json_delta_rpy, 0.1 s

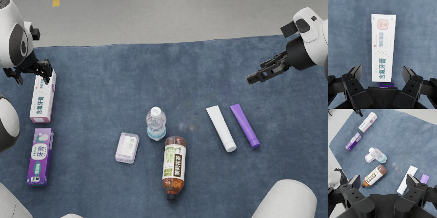R 385 -291 366, 13 63 -76, 63 -65 -43, 85. L 584 338 131, -8 0 -100, -10 -99 0, 73. Camera -117 4 1195, 46 -5 -89, -12 -99 0

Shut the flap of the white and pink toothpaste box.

{"done": true}
